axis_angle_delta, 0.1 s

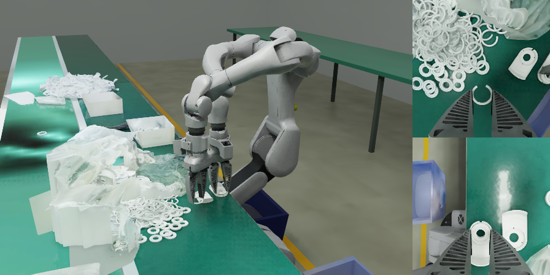R 371 232 25, -1 11 -99, 100 0 -1, 40. L 515 359 76, 0 0 -100, -87 -50 -1, 41. Camera 968 1682 810, -33 -88 -34, -94 35 0

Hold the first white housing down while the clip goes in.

right position: 0.1 0.0 -0.4; rotation: 0.06 -0.90 0.42 0.2; gripper: 2.9
left position: 0.0 0.0 0.0; gripper: 2.9
